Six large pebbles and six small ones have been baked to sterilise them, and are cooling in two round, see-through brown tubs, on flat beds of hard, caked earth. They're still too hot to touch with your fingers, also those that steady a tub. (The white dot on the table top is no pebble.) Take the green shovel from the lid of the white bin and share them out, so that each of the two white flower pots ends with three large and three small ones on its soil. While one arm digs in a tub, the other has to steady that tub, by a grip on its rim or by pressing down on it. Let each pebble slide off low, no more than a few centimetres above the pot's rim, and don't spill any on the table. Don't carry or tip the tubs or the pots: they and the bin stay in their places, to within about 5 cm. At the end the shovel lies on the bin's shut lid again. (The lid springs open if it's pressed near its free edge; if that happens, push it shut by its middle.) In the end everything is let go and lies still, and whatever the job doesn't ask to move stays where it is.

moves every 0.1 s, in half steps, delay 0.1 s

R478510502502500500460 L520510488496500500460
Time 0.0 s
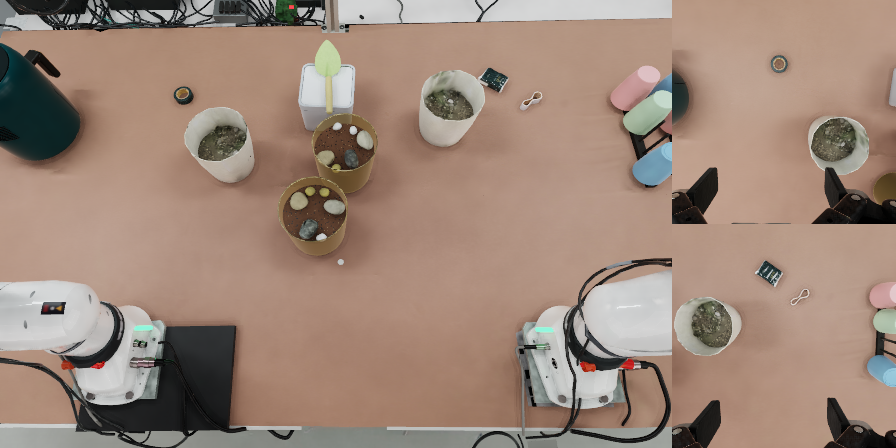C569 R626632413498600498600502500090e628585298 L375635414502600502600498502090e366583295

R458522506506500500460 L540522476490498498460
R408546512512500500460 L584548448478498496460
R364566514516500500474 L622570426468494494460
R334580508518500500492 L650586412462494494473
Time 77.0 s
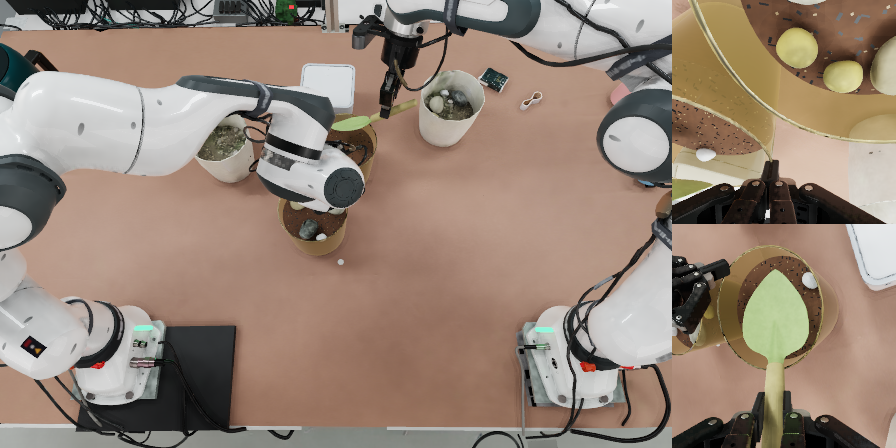C569 R523694393484590460532543585019e604606328 L479713381477574563410509457002e399596307

R494496488 L498510498
R500496492 L498510498
R504498496 L498510498
R506498498 L498510498
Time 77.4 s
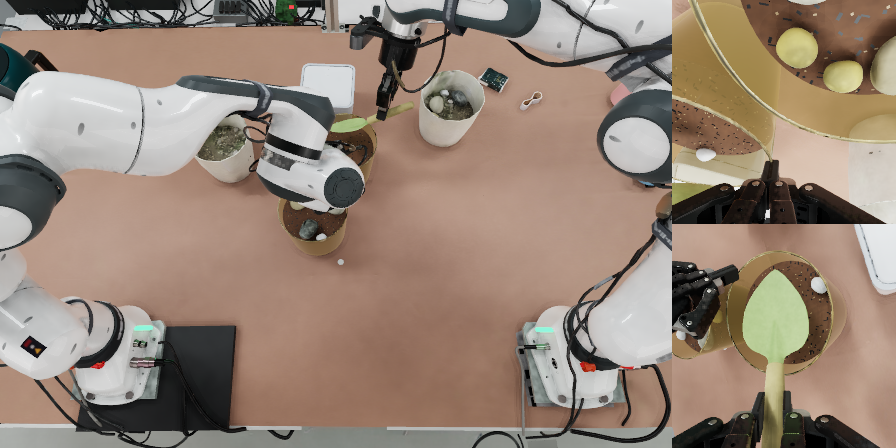C569 R521694391483589459531545584019e604605327 L479713381477574563410509457002e399596307

R506498500 L498510498
R504500502 L498510498
L498510498
L498510498
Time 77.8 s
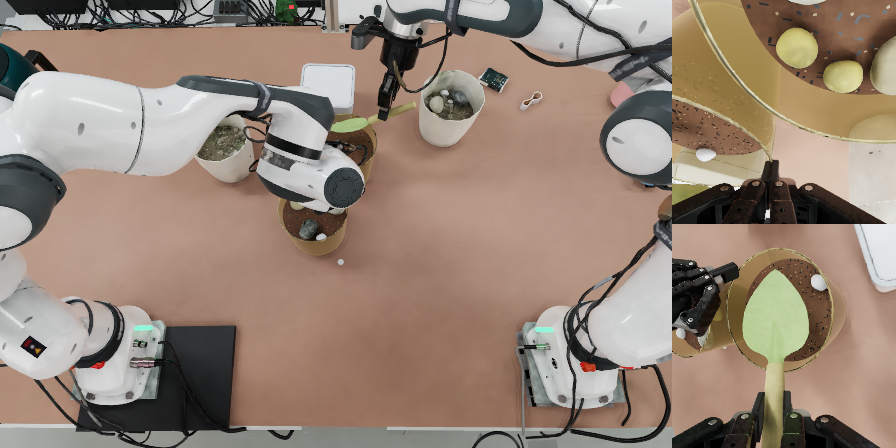C569 R522693391483590459532544584019e604605326 L479713381477574563410509457002e399596307

L498510498
L498510498
R498516500 L498510498
R496532502 L498510498
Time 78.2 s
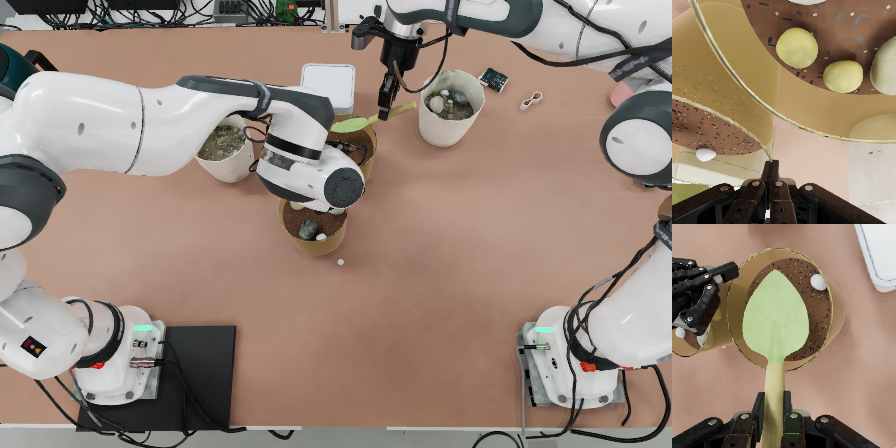C569 R522694391483590459531544584019e604605326 L479713381477574563410509457002e399596307

R496554500500502502490 L498510498
R494568500 L498510498
R496564500498500500490 L498510498
R496554502496498496490 L498510498
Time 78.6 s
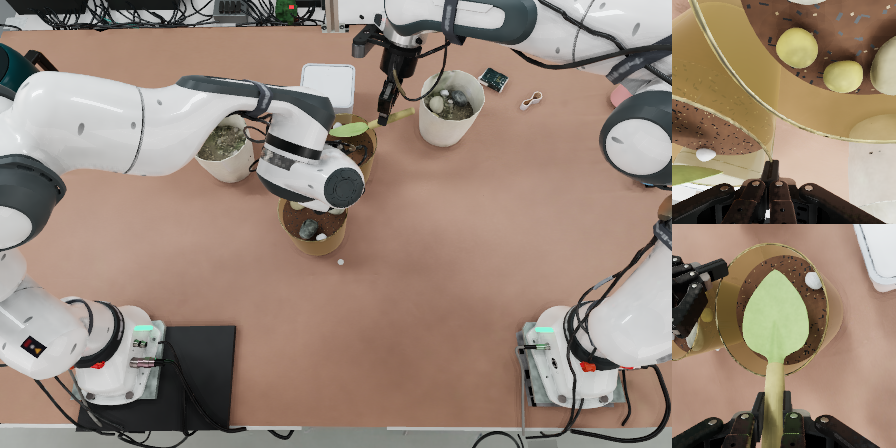C569 R522700390482590460532543584019e604605326 L479713381477574563410509457002e399596307

R494540504496498494490 L498510498
R492532508496496494490 L498510498
R488526518498496492490 L498510498
R486522530498496492490 L498510498
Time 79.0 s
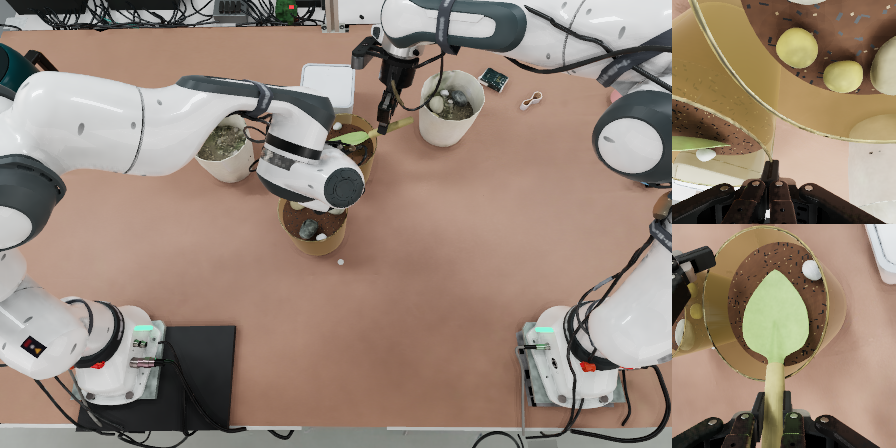C569 R522705389484589458532545584019e603607328 L479713381477574563410509457002e399596307

R484516544498494490490 L498510498
R484514554498494490490 L498510498
R482512556498496490490 L498510498
R482512556498498490490 L498510498
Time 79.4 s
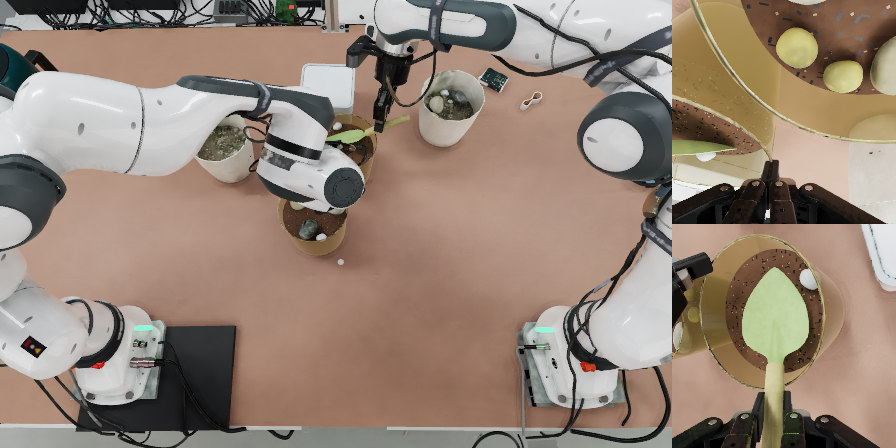C569 R520706392486589457530545584019e601611331 L479713381477574563410509457002e399596307

R488514544500500490490 L498510498
R494512534500500490490 L498510498
R500512526500502490490 L498510498
R504510520500502490490 L498510498
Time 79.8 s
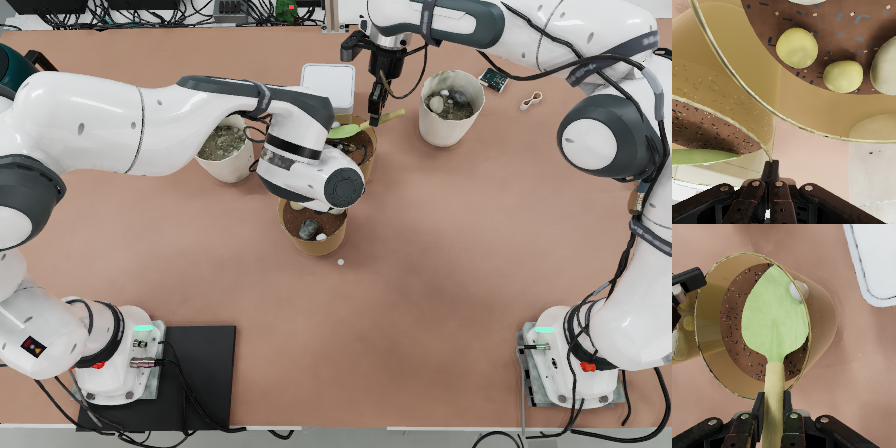C569 R518706395486589456529546584019e598616334 L479713381477574563410509457002e399596307

R506510520502502490490 L498510498
R506510518502502490490 L498510498
R502508518502502492490 L498510498
R498504516 L498510498
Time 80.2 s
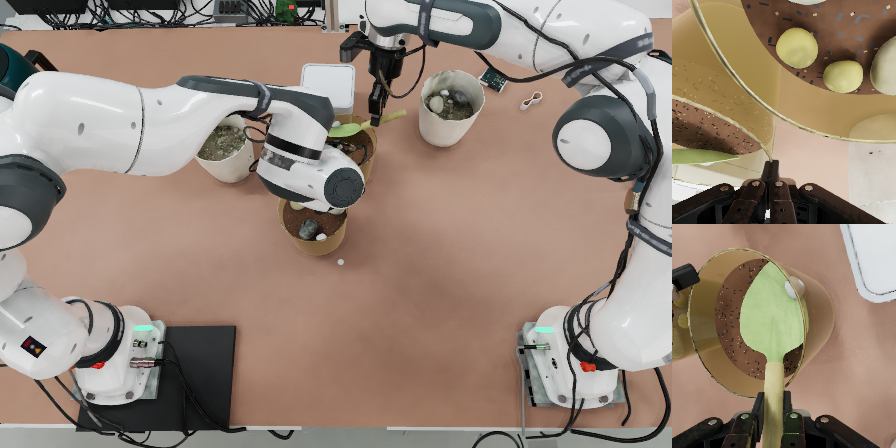C569 R519707396490589456531545584019e597618335 L479713381477574563410509457002e399596307

R494500516 L498510498
R494498516 L498510498
R492498514 L498510498
R492498512 L498510498
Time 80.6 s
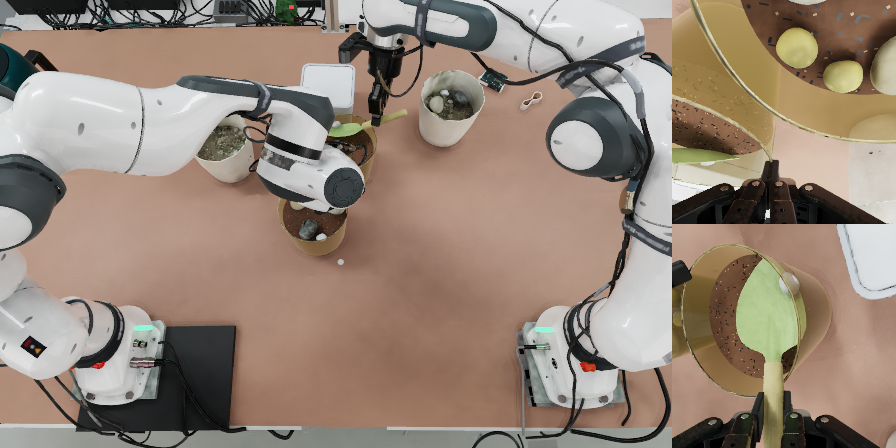C569 R519708397492589456531545584019e596620336 L479713381477574563410509457002e399596307

R494498506510500506490 L500510496
R498498502516498508490 L500510496
R500498496522496508490 L500510496
R506498488526494510490 L504510492
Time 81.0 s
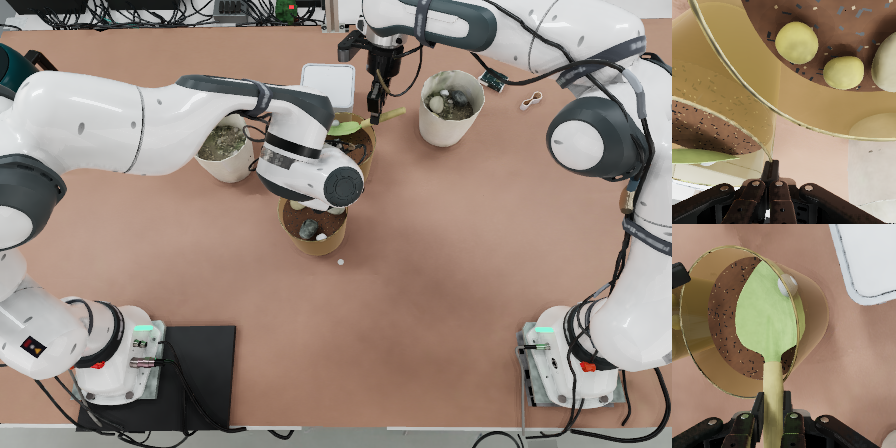C569 R518708398491590458531542585020e597619335 L478713381476574563410509456002e399596307

R512496482528494508490 L506510490
R516494478530492510490 L508510488
R518492476530492510490 L508510488
R520490474530492510490 L508510488
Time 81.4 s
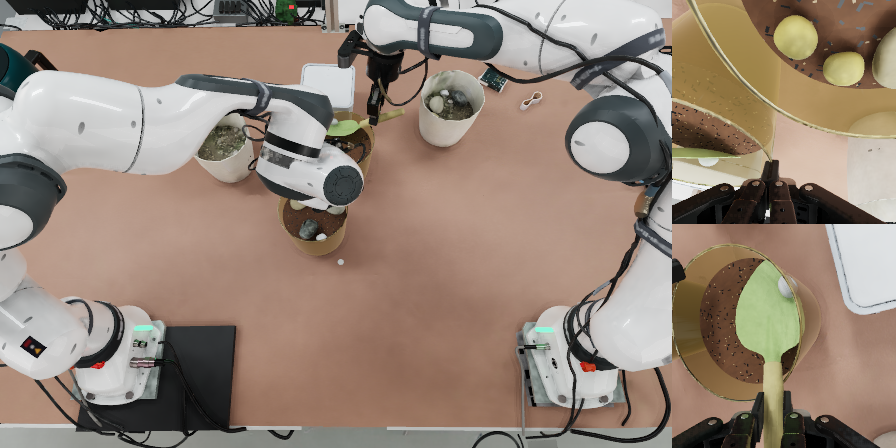C569 R518709398489595469527533590020e599612331 L478713382476573563411509456002e399596307

R520490472528492508490 L508510488
R522490472528492506490 L508510488
R524490472528492504490 L508510488
R524490472528492504490 L508508488
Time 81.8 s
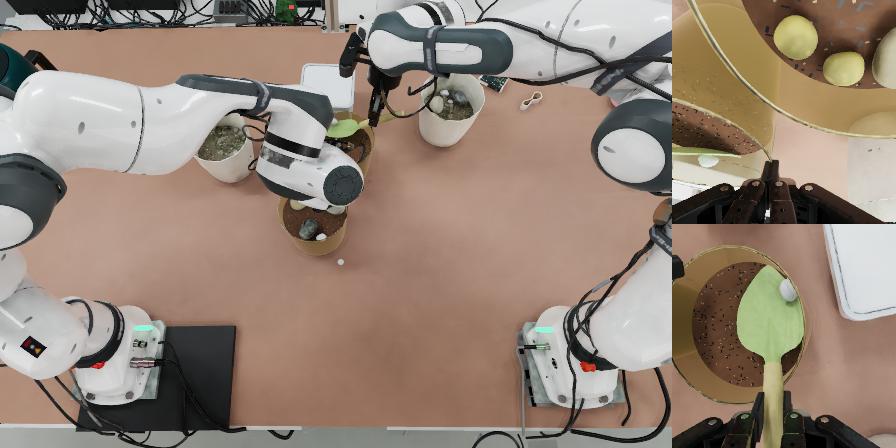C569 R518709398487598482524521595019e601604324 L478713382476573563411509456002e399596307

R526490472528492504490 L508510488
R526490474528492504490 L508510488
R528488468524492504490 L508510488
R532486462522494506490 L508510488
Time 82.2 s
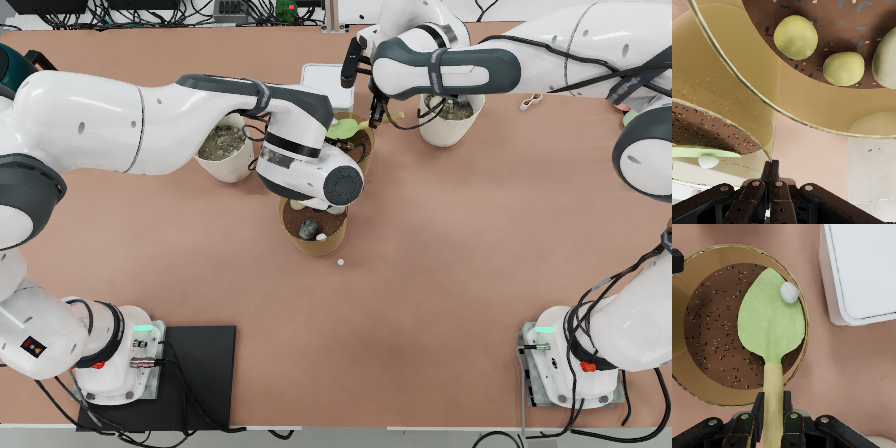C569 R517709397486599494521509597019e603599319 L478713382476573563411509456002e399596307

R540484450522494510490 L508508488
R548484438522494512490 L508510488
R556486430524494518490 L508510488
R566490422524496522490 L508510488
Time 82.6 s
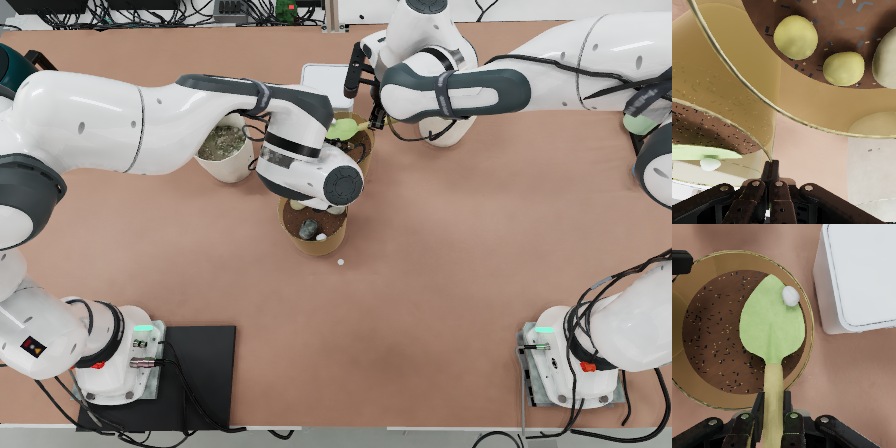C569 R516708395480598506520498598019e605594312 L478713382476573564411509456002e399596307

R576486424516496526490 L508510488
R584482430510498526490 L508510488
R584478442504498516490 L508510488
R580476454500500508490 L508510488
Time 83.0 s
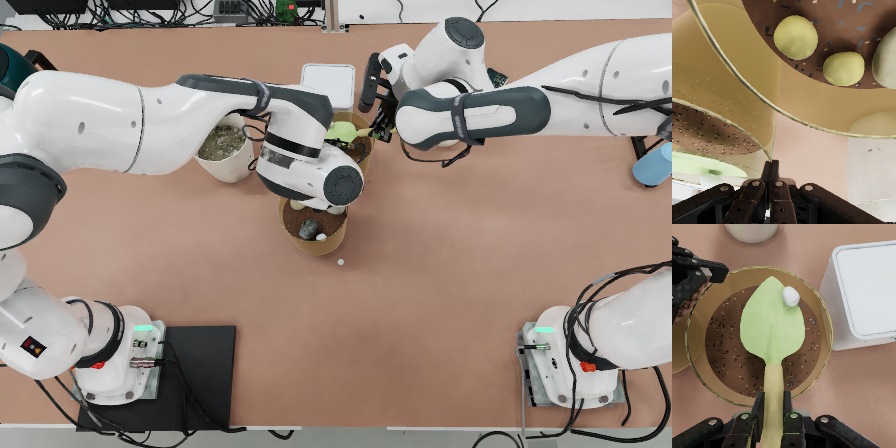C569 R517706389464592513519494598019e609589304 L478713382476573564411509456002e399596307

R568482462 L508510488
R556490466 L508510488
R552500466 L508510488
R550506464 L508510488
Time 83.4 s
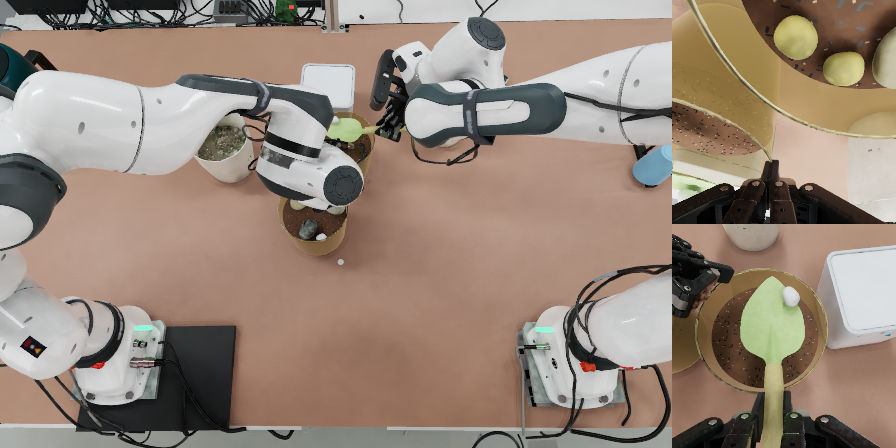C569 R520703388461591514520493598019e612587299 L478713382476573564411509456002e399596307

R550506464 L508510488
R550504466 L508510488
R548502468 L508510488
R538498474 L508510488
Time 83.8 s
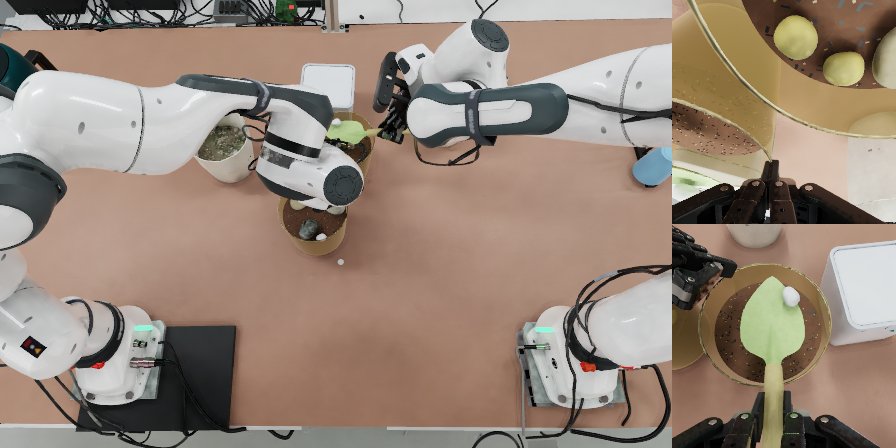C569 R522703387461591513520495598019e612586298 L478713382476573564411509456002e399596307

R526498480 L508510488
R512498486 L508510488
R502500494 L508510488
L508510488
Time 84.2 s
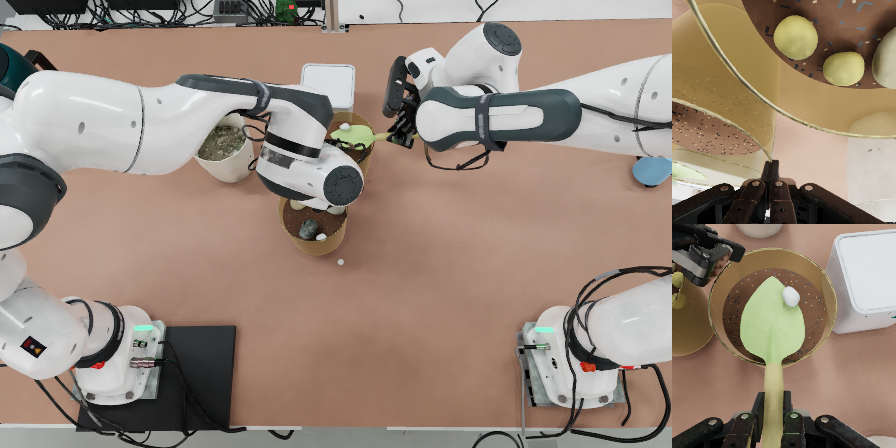C569 R527703383462592513519494598019e614585294 L478713382476573564411509456002e399596307

R494502504 L508510488
R494504506 L508510488
R494504506 L508510488
R494504506 L508510488
R494504506 L508510488
R494504506 L508510488
R494504506 L508510488
R494502506 L508510488
R494502506 L508510488
R494500506 L508510488
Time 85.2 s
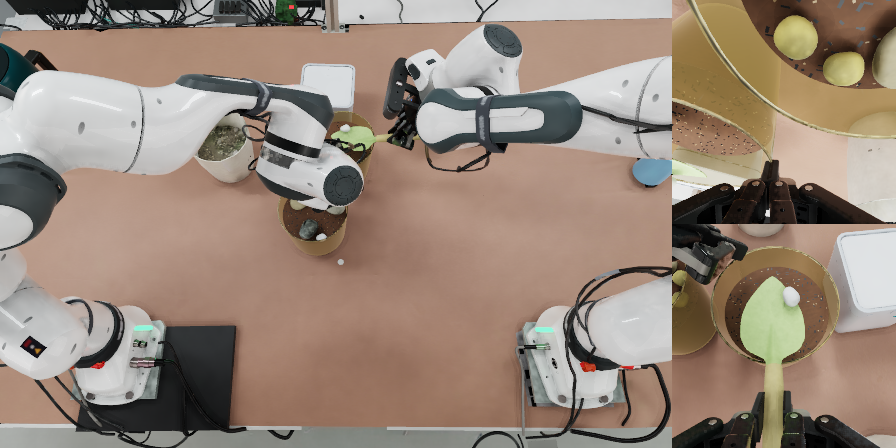C569 R527703383462592513519494598019e614585293 L478713382476573564411509456002e399596307

R496500506 L508510488
R498500504 L508510488
L508510488
L508510488
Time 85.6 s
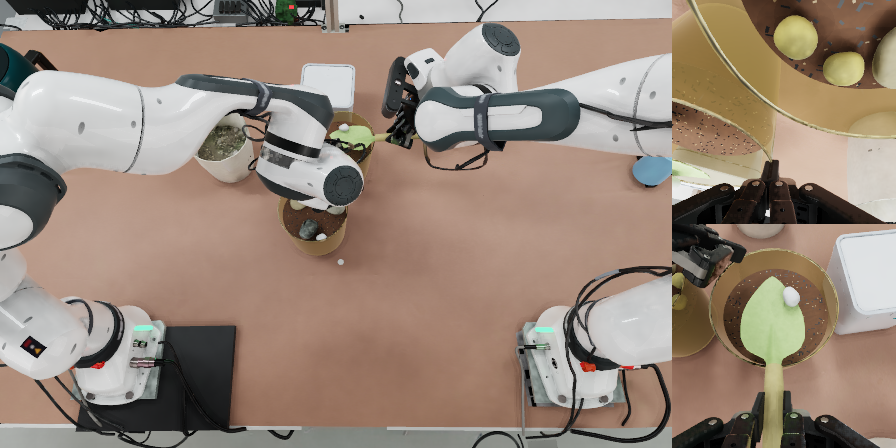C569 R526703383462592512519495598019e614585294 L478713382476573564411509456002e399596307

L508510488
L508510488
R504498500504500502490 L508510488496502498525
R506498500506500504490 L508510488496502498525
R510500498514500506490 L508510488496502498525
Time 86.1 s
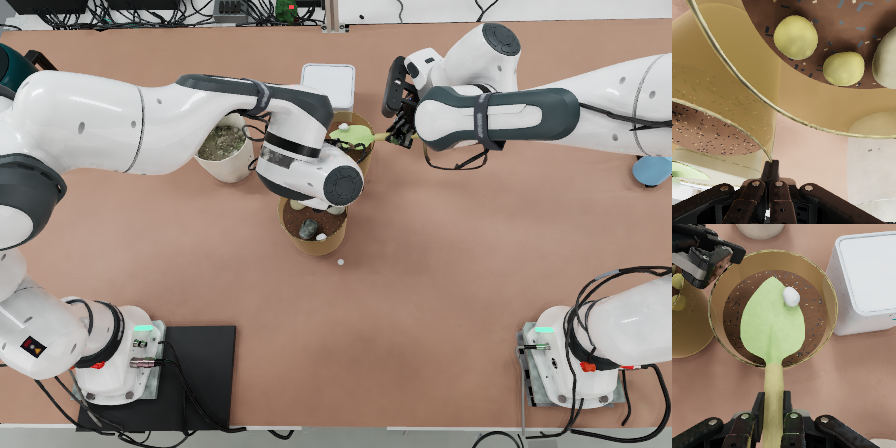C569 R526703384461591513519494598019e614585294 L478713381477574563410509457009e399596307

R516502494518500508490 L498498496500500500511
R526504488526500510490 L494480506
R534502482530500510490 L494470512
R562498490526500506490 L492448512
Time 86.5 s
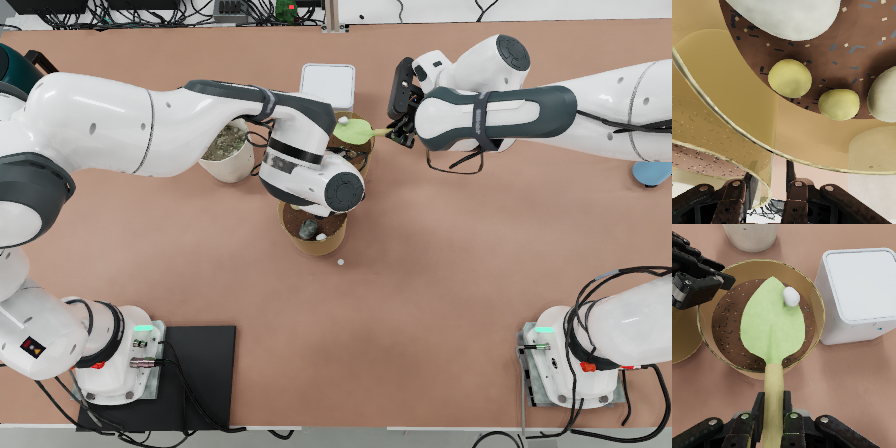C569 R527704387455587521520487597019e613585294 L480717379478576562410508458027e400597308

R588492498518498502490 L490430510
R620484514510498498490 L484408508500490498517
R644480528506498498490 L476394506496486498517
R660480534 L464402516488462492516
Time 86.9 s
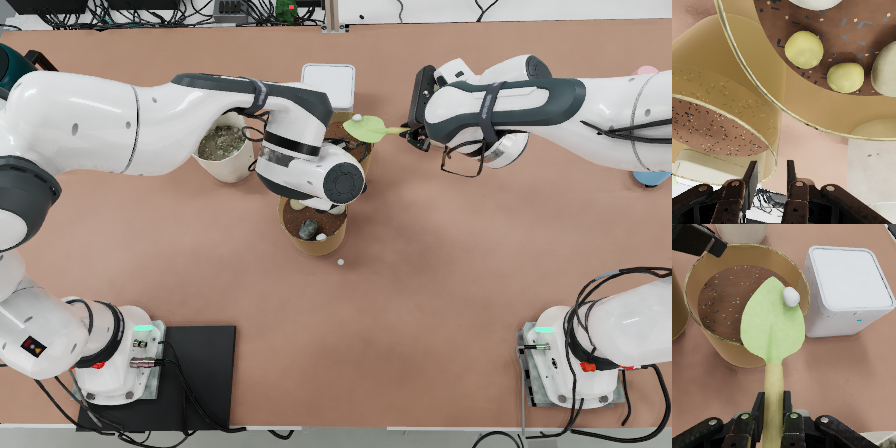C569 R538705390453583529520478596019e615584292 L479709380477576561412511454035e398595306

R666482532 L456416526482442484500
R664484530 L452438536474426476500
R658486526500496500490 L454456544472416470500
R652490524 L454470548472410466500
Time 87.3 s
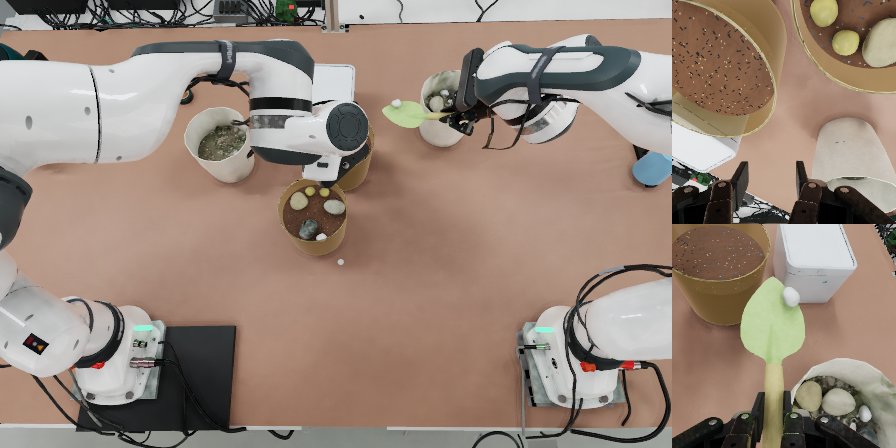C569 R562704399453583529519477595019e620583290 L473696382469583546431514429045e394592303

R650492524 L458480548474406464500
R642496524 L462490546480406462500
R634498526 L466496546484404460500
R626502530498494498490 L466500544490404458500
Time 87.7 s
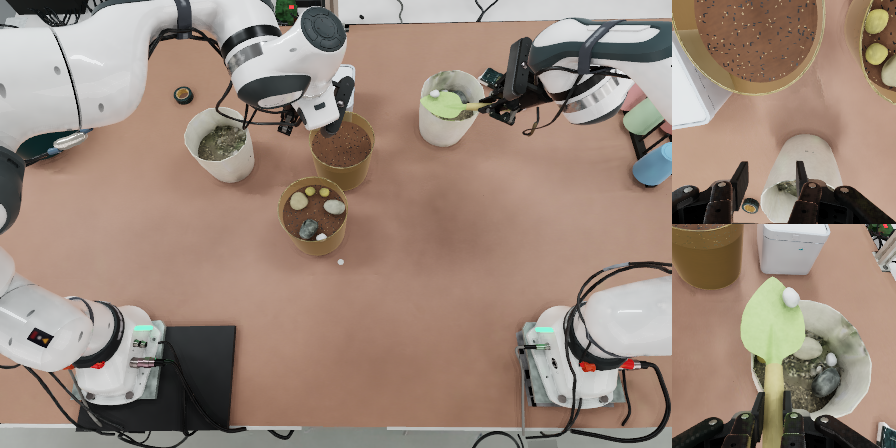C569 R586705406452583530520477595019e624583290 L465691388472594520475514404045e390592307

R620508532496492496490 L466502544494404456500
R594504528488494480490 L464502544502406454500
R570498524482496466490 L458500542508406456500
R528482516476498452490 L448498536516404460500
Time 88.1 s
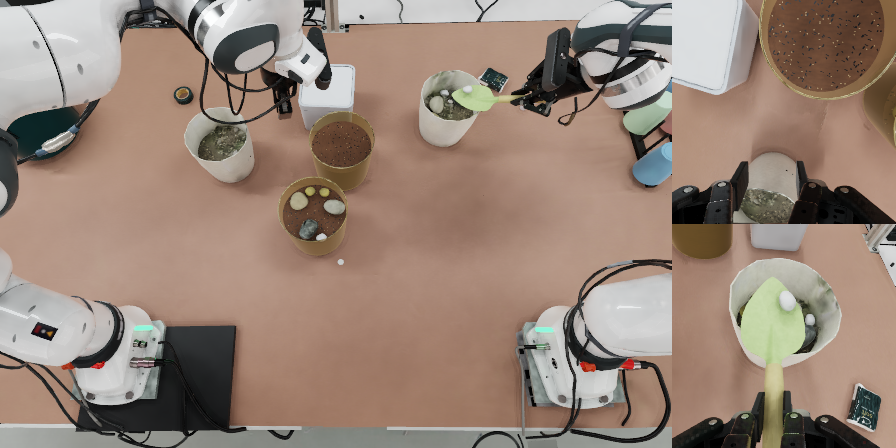C569 R605704410456585528516477596019e627583293 L462692396489599507528510404045e386592309

R496468510474502446490 L440498528520404462500
R476454506474504440490 L438500524526406466500
R466448504476506438490 L436502520528408470500
R462446506480506436490 L436504518532410474500
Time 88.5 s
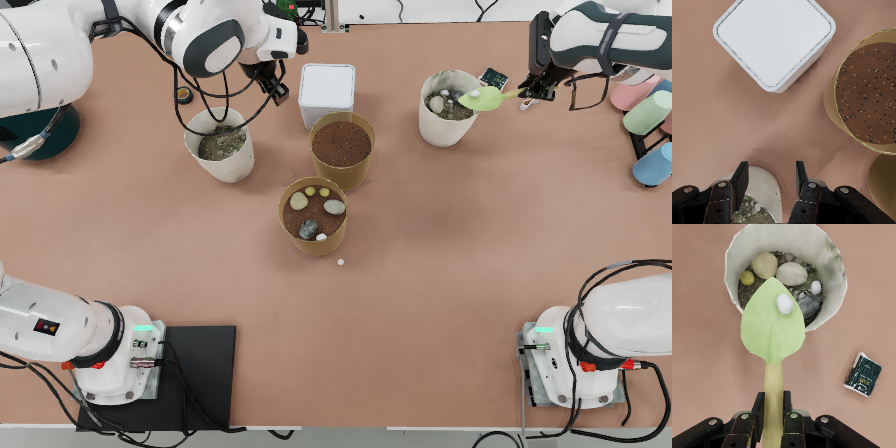C569 R606700412482597516510485598019e626583294 L456692404505599516572508431045e381588305

R464448510484506434490 L436506520536412476500
R468462514488506442490 L436508524538414480500
R474474518492506450490 L442508522536420482500
R490488518496504466490 L456504512528442488500
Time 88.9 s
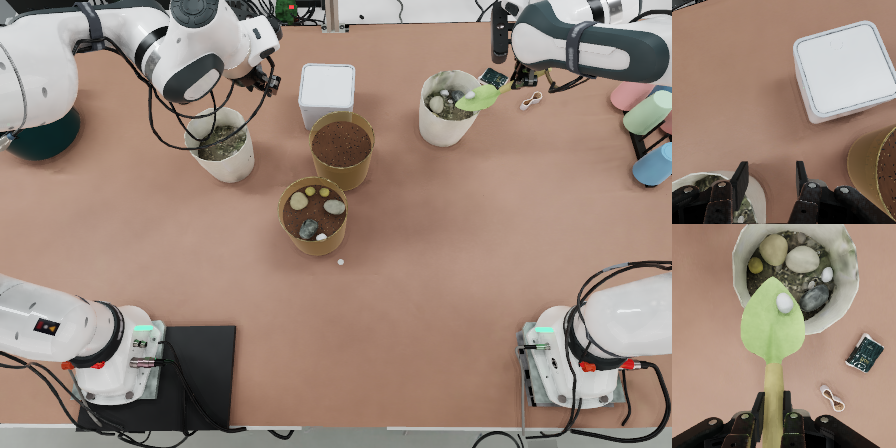C569 R599691411511599508507491599019e623584296 L449693410505593536596505473045e379586299

R506478514498508480490 L466500508522454490500
R518460506500514490490 L470498510520462492500
R514434498502524498490 L476496506514474496500
R504416492504534506490 L482496502510486498500
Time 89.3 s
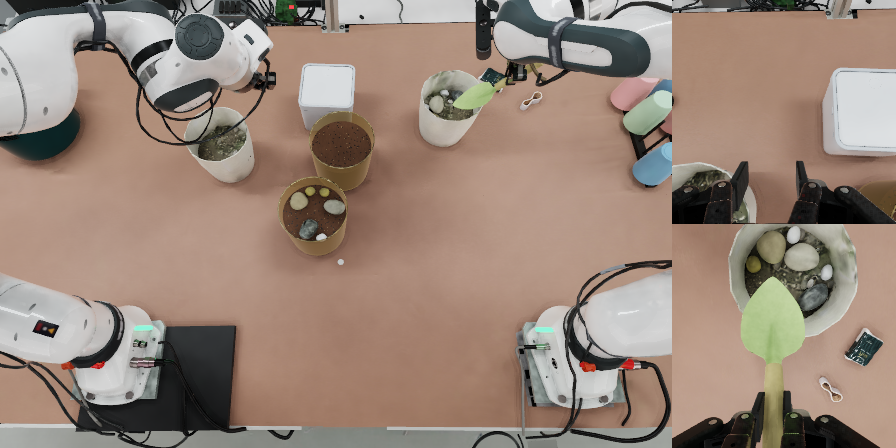C569 R596689413518598506509493599019e621586300 L445694412500588547600500500045e378585298

R456438492508550518490 L486496498506496502500
R414464494510564528490 L486496496
R376494496512572532490 L488496496
R348516502514574534490 L488496496
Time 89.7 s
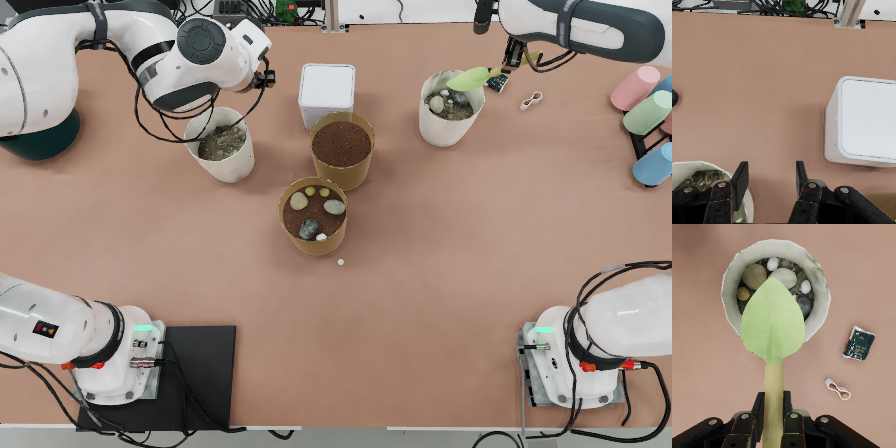C569 R589681413509599506533491594019e621585299 L444694413499588548600499504045e378585298

R332532508518574532490 L490496494
R326546508522572530490 L492496494
R324554510522570528490 L496498496
R326556510522568528490
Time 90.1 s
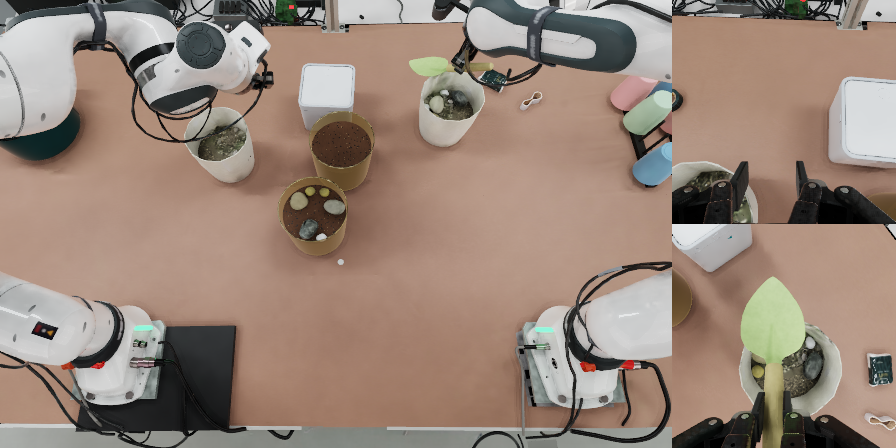C569 R563684416494599516566492575019e618586301 L443693412498587550600500504045e378585297

R332554518524564524490
R336552526524562520490
R334552532526558518490
R330548542526556516490
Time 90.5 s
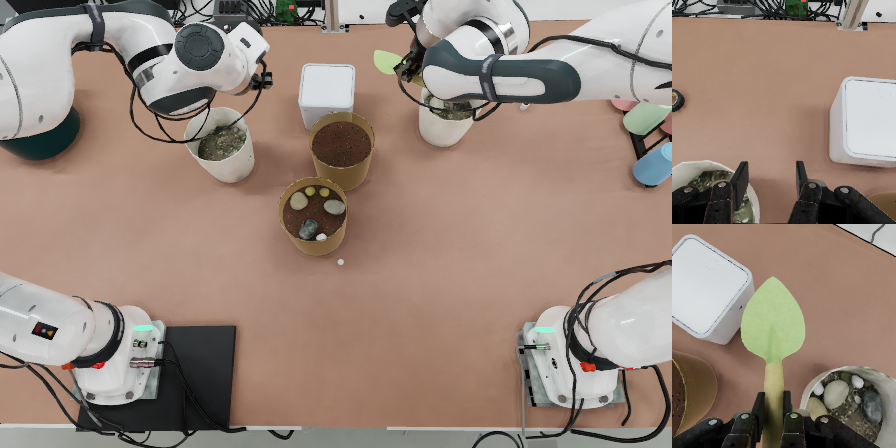C569 R536692417488595530587495549019e611590307 L442693412498587550600501504045e378585297

R328548554528554514490
R326550564530552510490
R326550572532550508490
R328552578532548508490
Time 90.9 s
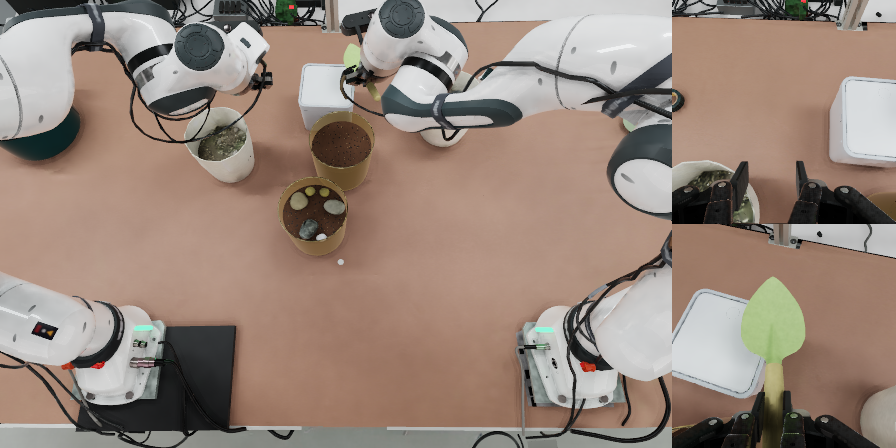C569 R511700421491589544597498523019e597600315 L443693412498587550600501504045e378585297

R360540572528540504490
R390528568524532502490
R436508556518520500490
R470492546514512500490
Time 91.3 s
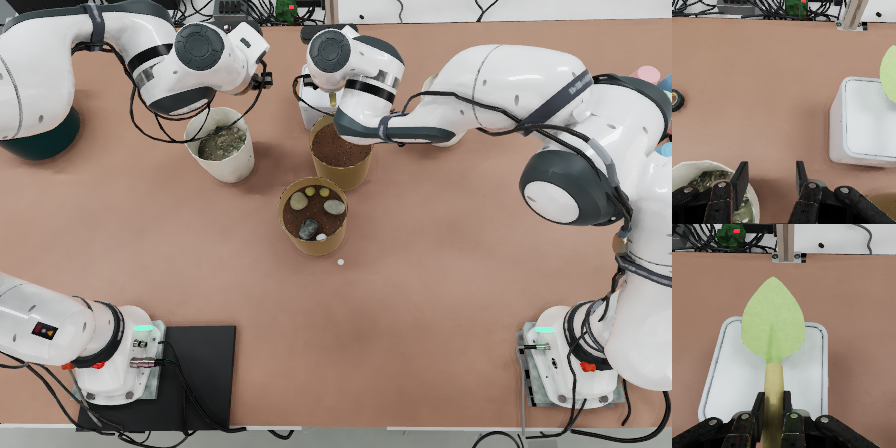C569 R490708427497585553600500505019e581615320 L443693412498587550600501504045e378585297

R494484534512508498490
R506480524510506498490
R506482514510506498490
R504486510508506498490
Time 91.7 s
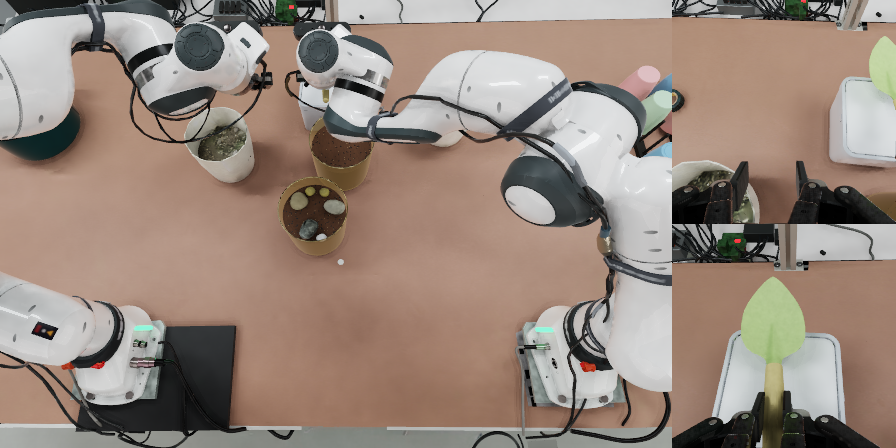C569 R487708431498583556600501502019e578620321 L443693412498587550600501504045e378585297

R504490506506504498490
R502494502
hold
hold
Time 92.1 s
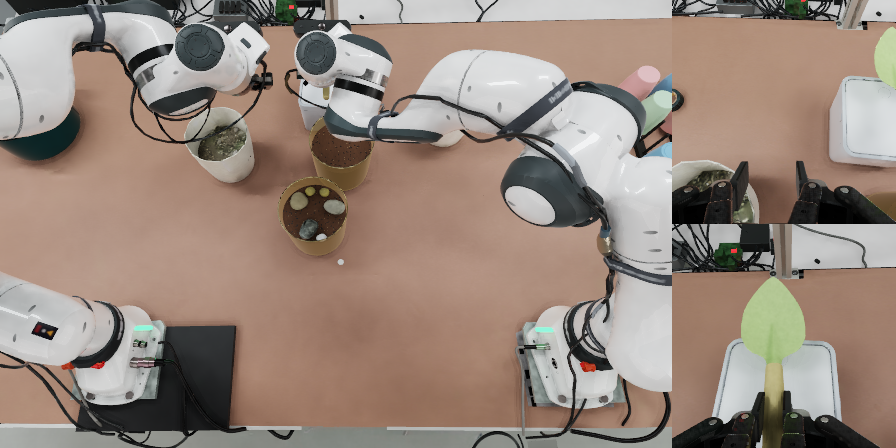C569 R488707432500581558600500500019e578620321 L443694412498587550600500504045e378585297

L500498504
L500498504
L500498504
L500498504
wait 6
R500514500
R502526500
R504542500
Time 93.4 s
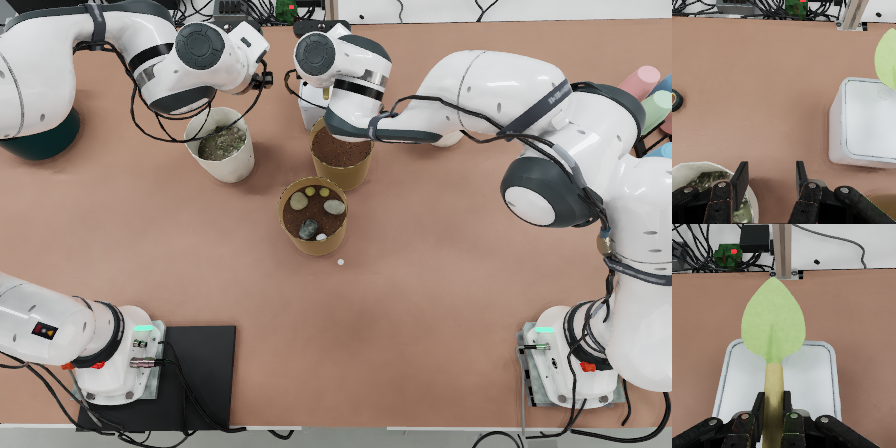C569 R488707432500581558600500500019e577620321 L443694412498587550600500504045e378585297

R504554500500498500490
R502550500
R498542500
R498530498
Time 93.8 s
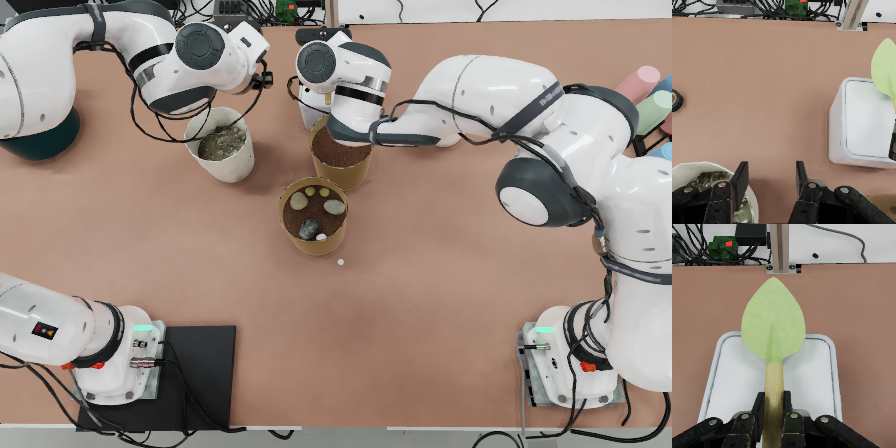C569 R489713432501581558600499500019e577622322 L443694412498587550600500504045e378585297

R496522498
R496514498
R496510498
R496506498500498502531
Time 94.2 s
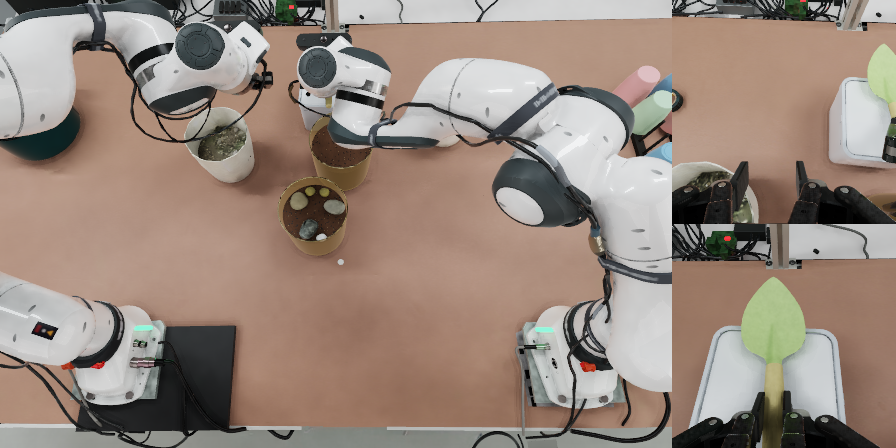C569 R489716432501581558600498500019e576623323 L443694412498587550600500504045e378585297

R496506498500498502531
R498506498500498502531
R500506498500498500520
R502506498500500500506
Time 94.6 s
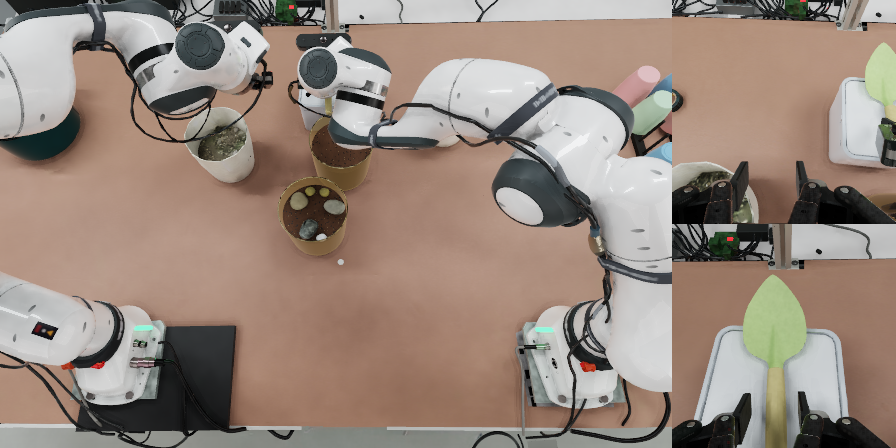C569 R488716432500581558600499501047e576623323 L443694412498587550600500504045e378585297

R502504498
hold
hold
hold
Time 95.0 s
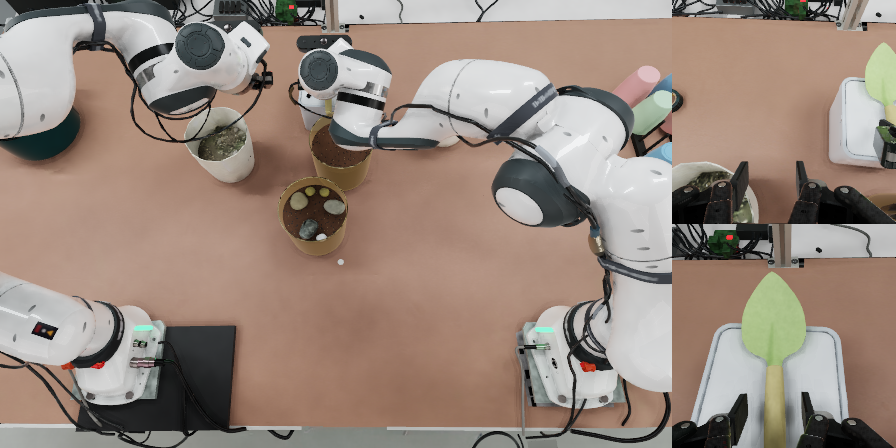C569 R489717432500581558600499501050e576623322 L443694412498587550600500504045e378585297

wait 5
R500478498
R500460496
R500430494
R500404492
R504378476490508500478
R504364458480514500478
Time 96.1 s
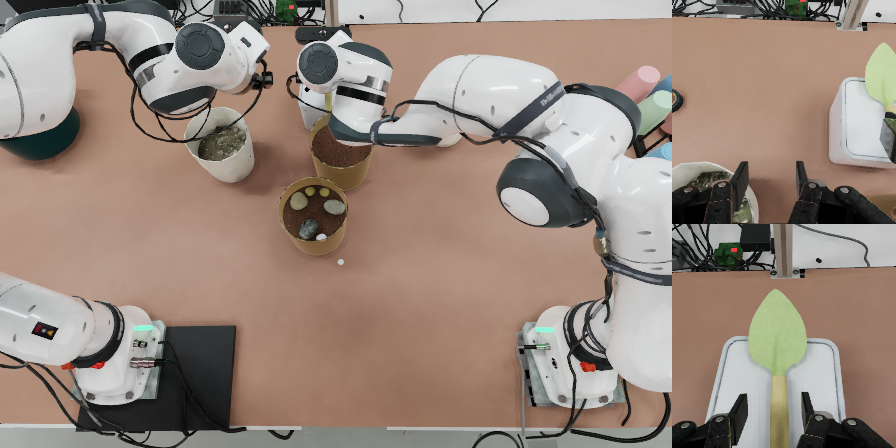C569 R488709433500580560600501500050e577620321 L443694412498587550600500504045e378585297

R500390414458534504479
R496422380438548508500
R488460358426558512500
R480484356422562518500
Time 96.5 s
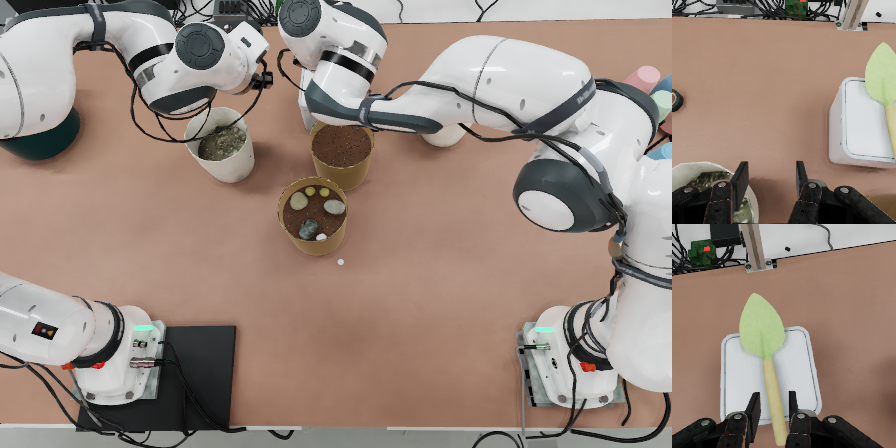C569 R491692421509589544598500479028e579615318 L443694412498587550600500504045e378585297

R472502360424564528500
R468514366426566536500
R470518366428566542500 L524502510
R478512360428568546500 L548506520
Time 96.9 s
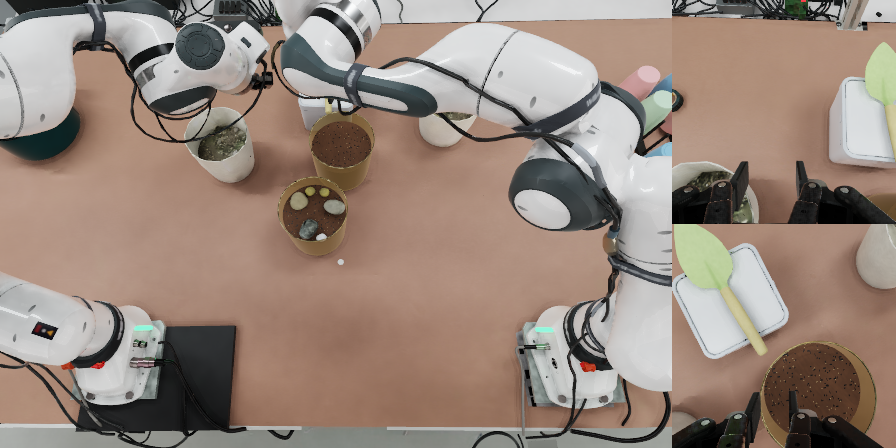C569 R489691400506600507585498447028e579617319 L443694412498587550600500504045e378585298

R486508350432566552500 L604518542502500500500
R494500338438564556500 L652532564
R504498330446564558500 L688548580502496496500
R516498324452564558500 L708564588502496496500
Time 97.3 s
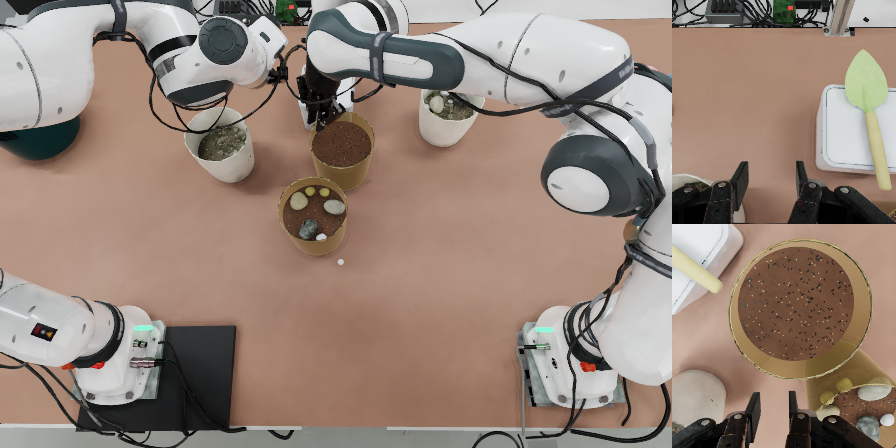C569 R482695384476594477562497422028e588609320 L454692417497586551600502502045e382589304

R524510340462556550500 L690580586502494496500
R532524358470548544500 L666592578502494496500
R532530402482532528500 L622584564502494496500
R526532440492518516500 L586570552502494496500
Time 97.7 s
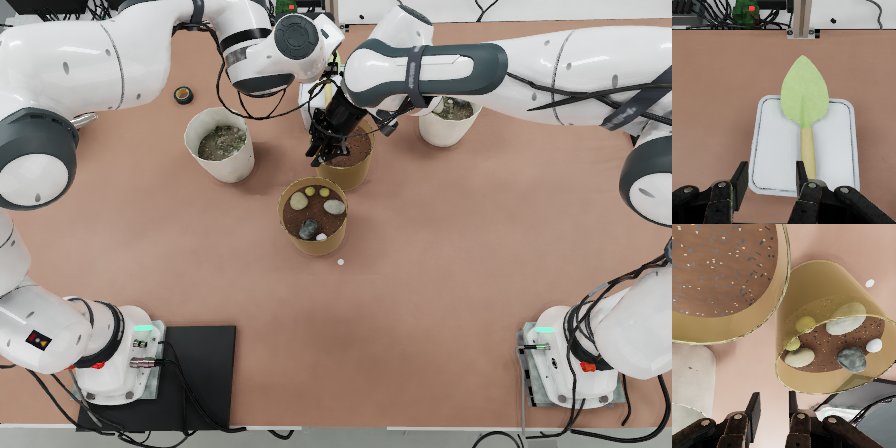C569 R482698363445578470538492408028e599596311 L480702426498586551600502501045e395602320

R514512470498508510500 L550542536504494496500
R500492488498504510500 L528518522504494498500
R494480494500502510500 L514502510504494498500
R492474494500500510500 L510498502504494500500
